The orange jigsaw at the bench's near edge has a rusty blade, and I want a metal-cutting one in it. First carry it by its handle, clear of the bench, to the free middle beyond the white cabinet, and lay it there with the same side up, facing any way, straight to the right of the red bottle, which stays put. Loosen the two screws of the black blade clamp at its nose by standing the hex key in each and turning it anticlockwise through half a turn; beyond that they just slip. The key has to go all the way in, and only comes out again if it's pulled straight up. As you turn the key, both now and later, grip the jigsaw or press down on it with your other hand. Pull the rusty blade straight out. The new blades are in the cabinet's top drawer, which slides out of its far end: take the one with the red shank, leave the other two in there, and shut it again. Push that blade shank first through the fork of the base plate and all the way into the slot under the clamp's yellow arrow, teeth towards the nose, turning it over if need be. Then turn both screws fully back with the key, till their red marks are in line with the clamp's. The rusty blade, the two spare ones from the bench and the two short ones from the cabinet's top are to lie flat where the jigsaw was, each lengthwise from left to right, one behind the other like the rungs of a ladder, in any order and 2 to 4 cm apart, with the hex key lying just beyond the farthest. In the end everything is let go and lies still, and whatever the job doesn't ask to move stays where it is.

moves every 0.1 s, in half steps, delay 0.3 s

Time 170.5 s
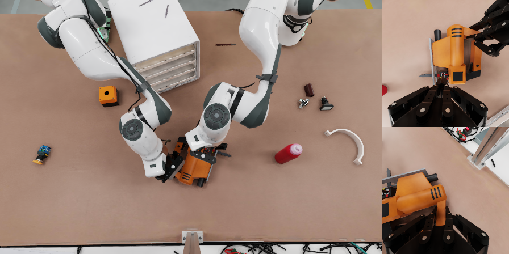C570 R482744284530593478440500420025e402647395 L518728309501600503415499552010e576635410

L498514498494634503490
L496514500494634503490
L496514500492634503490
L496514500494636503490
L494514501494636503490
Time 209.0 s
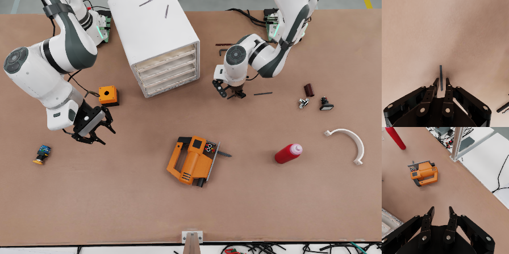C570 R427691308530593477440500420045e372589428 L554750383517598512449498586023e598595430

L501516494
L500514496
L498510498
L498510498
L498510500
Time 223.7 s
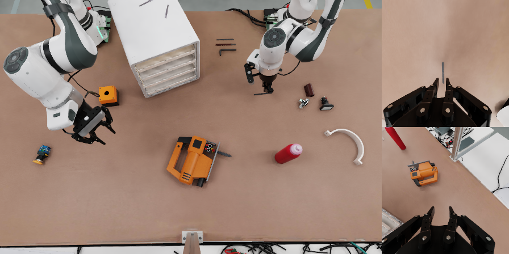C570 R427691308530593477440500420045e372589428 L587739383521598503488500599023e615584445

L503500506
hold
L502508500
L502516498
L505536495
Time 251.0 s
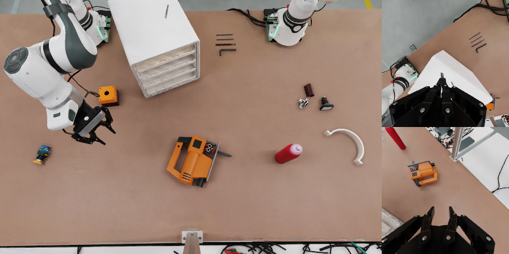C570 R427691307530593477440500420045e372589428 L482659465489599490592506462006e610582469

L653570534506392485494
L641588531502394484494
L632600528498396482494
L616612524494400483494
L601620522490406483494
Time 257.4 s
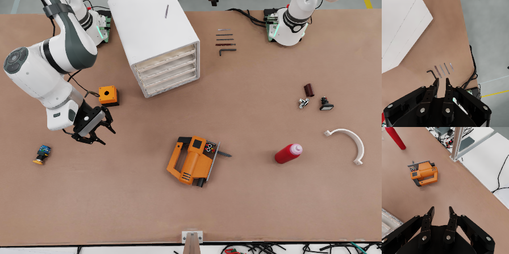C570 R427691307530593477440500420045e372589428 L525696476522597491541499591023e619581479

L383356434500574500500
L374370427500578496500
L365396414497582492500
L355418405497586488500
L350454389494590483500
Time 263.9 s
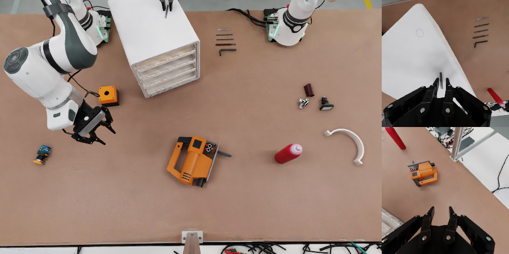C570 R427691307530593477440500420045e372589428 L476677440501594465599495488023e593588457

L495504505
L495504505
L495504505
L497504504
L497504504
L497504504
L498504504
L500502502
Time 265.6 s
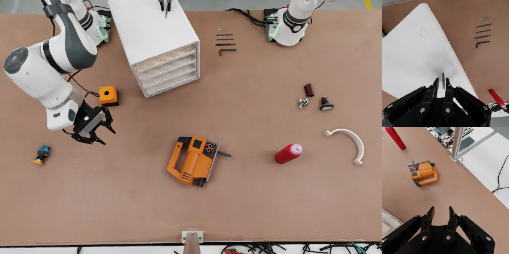C570 R427691307530593477440500420045e372589428 L474677440500594465599496488023e592588457

L506500499502500498492
L506500499502500498494
L506500499502500498494
L506500499502500498494
L506500499
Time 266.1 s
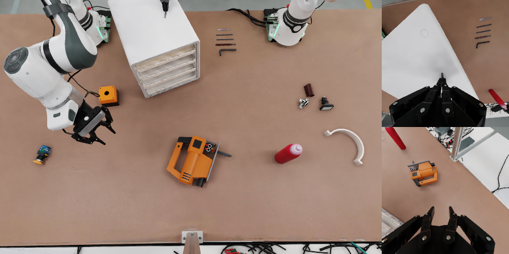C570 R427691307530593477440500420045e372589428 L474677440500594466599495488006e592589456

L506500499
L506500499
L506500499
L506500499
L506500499
L506500499
L504498500
L502488500
L502476500
L498450500
L494426499
L490416497
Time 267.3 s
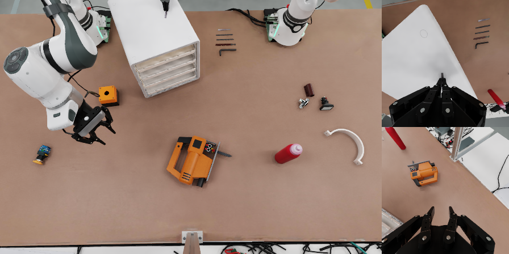C570 R427691307530593477440500420045e372589428 L475677440502594467599494488006e592589456

L488414497497502506494
L490434499495502507494
L494452499495502507494
L498464498495502505494
L498468498495502505494
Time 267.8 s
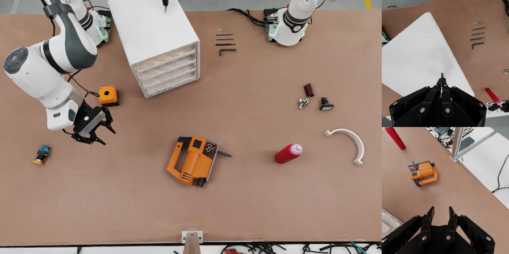C570 R427691307530593477440500420045e372589428 L474669440503595468599493489006e592589456

L498468498495502505494
L496468498495502505494
L498470498495502505494
L500478498495502505494
L502486498
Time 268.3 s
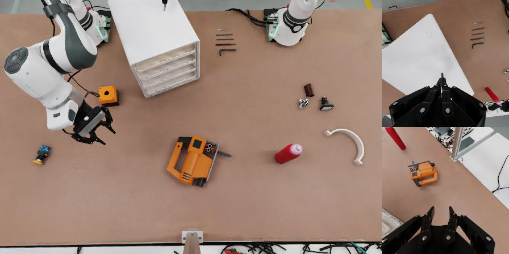C570 R427691307530593477440500420045e372589428 L474667440502595468599494489006e592588457

L503496496
L503506496
L503510496
L503510496
L501506494
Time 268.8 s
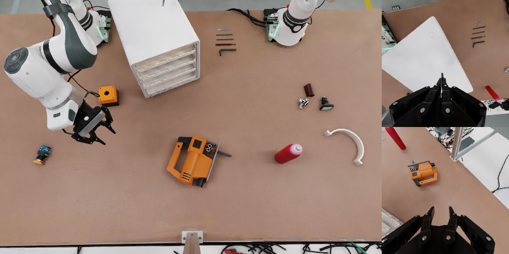C570 R427691307530593477440500420045e372589428 L474663441500594466599496488006e594588458

L497502494
L495500495
L496498497
L496498498
hold
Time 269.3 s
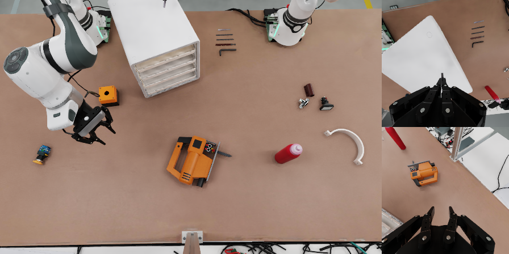C570 R427691307530593477440500420045e372589428 L474665440501594466599494488006e594588458

hold
hold
hold
L512496517504488502494
L524492531506478503494
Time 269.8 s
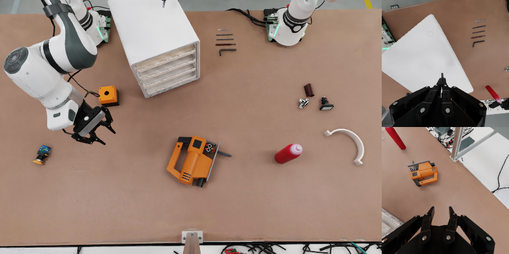C570 R427691307530593477440500420045e372589428 L474665440500594466599495488006e594587458

L557486572513454506494
L588480608519434510494
L614490629519418510494
L631502635519410508494
L638534626514408502494
L639558614514408500494
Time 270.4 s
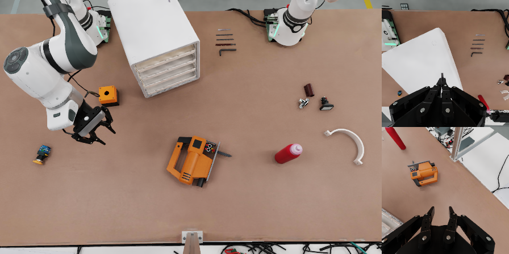C570 R427691307530593477440500420045e372589428 L481663451503596474599501515006e600585463

L633588601512412497494
L624604592509416495494
L613620581505422495494
L606628576503426494494
L599636571503430494494
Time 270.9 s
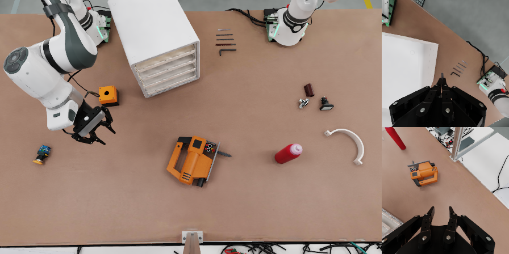C570 R427691307530593477440500420045e372589428 L506673472514598486576499565006e612582473

L595638567501434492494
L590642562499438492494
L586644558499440490494
L578652559499444490494
L572660560501446488494
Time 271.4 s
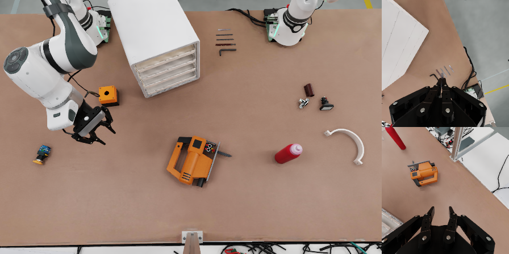C570 R427691307530593477440500420045e372589428 L525700481523597492541497591006e615581476

L564664561500450486494
L559664557500452484494
L541648553505464487494
L524632551507472489494
L507600543507482491494
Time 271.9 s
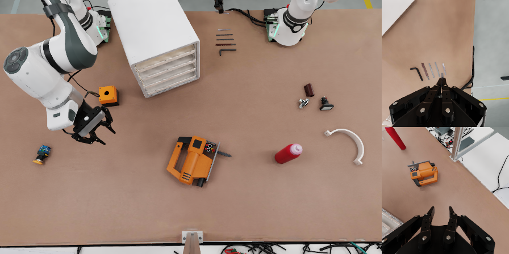C570 R427691307530593477440500420045e372589428 L541728485530595495509503600006e606583471

L496576535505488493494
L490546531503494496494
L481526528
L479512525
L479504523
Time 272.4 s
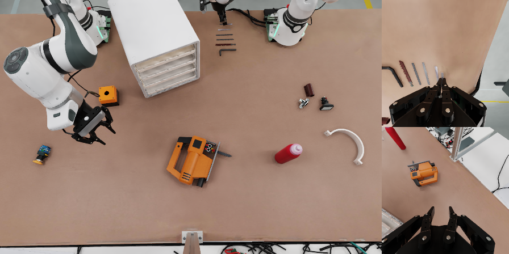C570 R427691307530593477440500420045e372589428 L546748488534594500499500600006e589590459

L481502523
L483502522
L483504522
L483504522
L486504520
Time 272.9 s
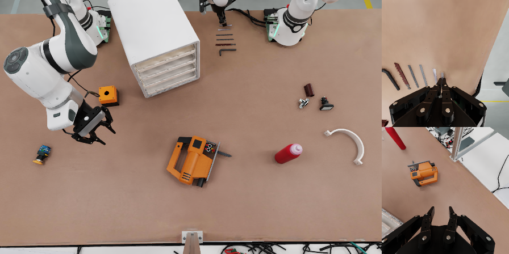C570 R427691307530593477440500420045e372589428 L546749489534594500499500600006e587591458

L492504515
L497504506
hold
L503500496
L503496496
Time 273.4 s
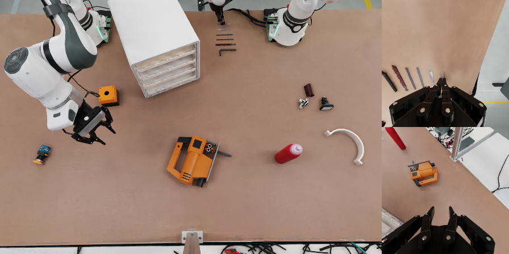C570 R427691307530593477440500420045e372589428 L543749492534594501497500600006e585592458

L503496496
L502496496
L502496496
L500496498
L500496498
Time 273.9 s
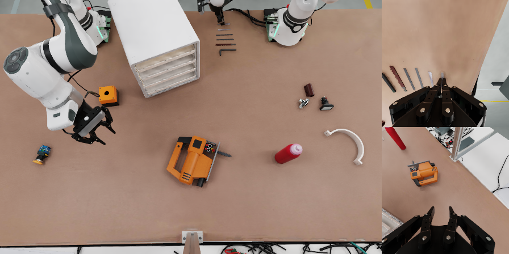C570 R427691307530593477440500420045e372589428 L544750492535594501497500600006e584593457

L500496498
L500496498
L500496498500500502521
L500496498500500502521
L500496498500500502521
L502496498500500502511
L502496498
L504498500
L506500499
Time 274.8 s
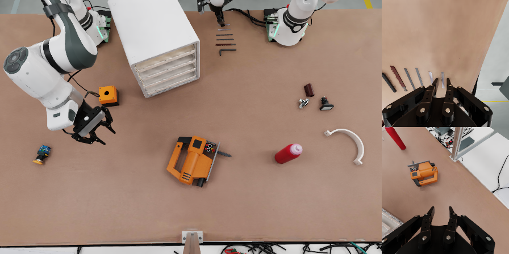C570 R427691307530593477440500420045e372589428 L543749492534594501497500600027e584593457

L506500501
L506502501
hold
hold
L498498502
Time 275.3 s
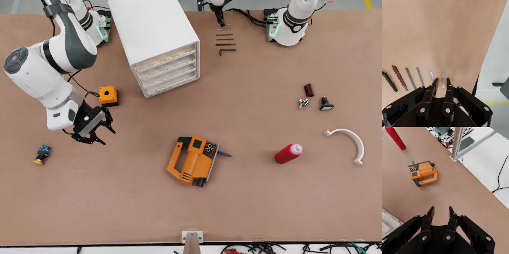C570 R427691307530593477440500420045e372589428 L544749491534594501497500600027e585592458

L498496502
L498480502
L498464502
L501436488
L505414471
L505402441
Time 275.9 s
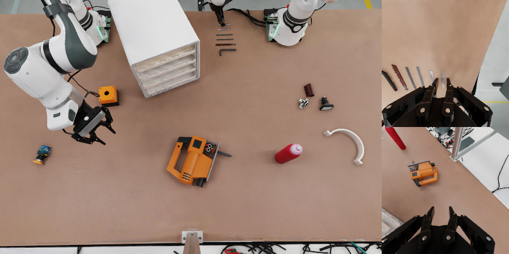C570 R427691307530593477440500420045e372589428 L543748492534594502496499600027e588591459

L506398421
L507416425
L509434439
L508460467
L507480489
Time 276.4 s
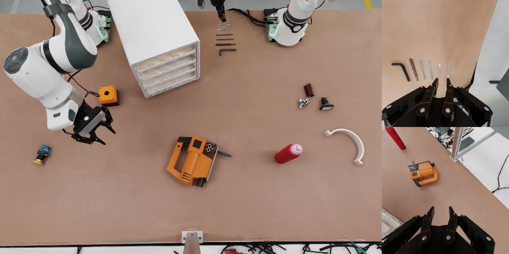C570 R427691307530593477440500420045e372589428 L543733483534594502496499600027e600585465

L502492502
L501496508503502496500
L499496510505502495500
L497494510505502495500
L495494511
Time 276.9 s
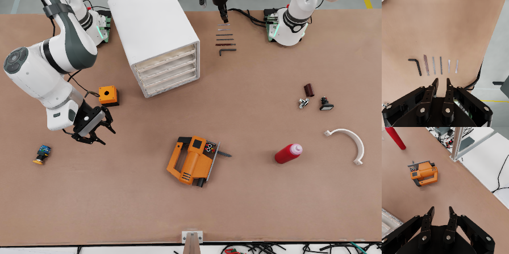C570 R427691307530593477440500420045e372589428 L544729478533594500496502600027e608582471

L493496509
L491496507
L493498507
L495502507
L498504504
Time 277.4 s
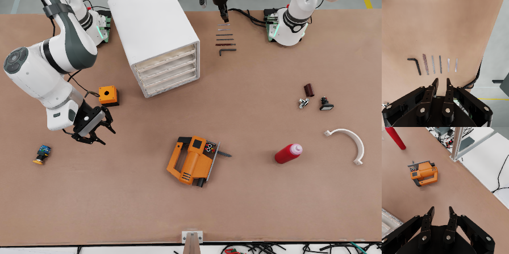C570 R427691307530593477440500420045e372589428 L545728478534594500497501600027e608582470

L500506504
L500504502
hold
hold
hold
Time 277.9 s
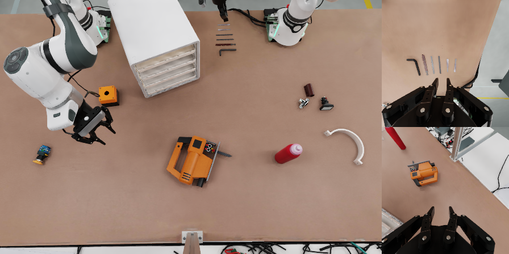C570 R427691307530593477440500420045e372589428 L544728479535594502498499600027e607582470

hold
hold
hold
hold
hold
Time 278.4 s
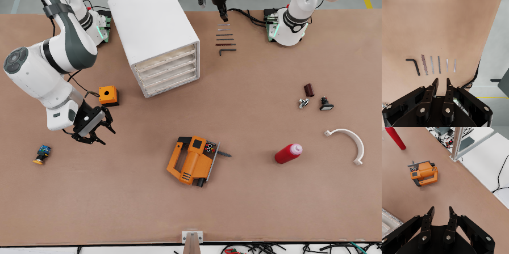C570 R427691307530593477440500420045e372589428 L544728479535594502497499600027e607583469

hold
hold
hold
hold
hold
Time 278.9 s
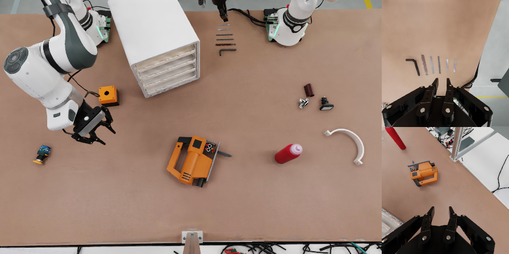C570 R427691307530593477440500420045e372589428 L544728479535594502497499600027e607583469

hold
hold
hold
hold
hold
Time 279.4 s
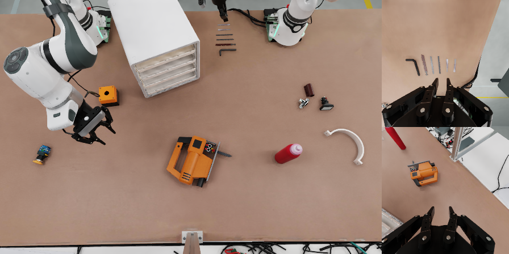C570 R427691307530593477440500420045e372589428 L544728479535594502497499600027e607583469

done
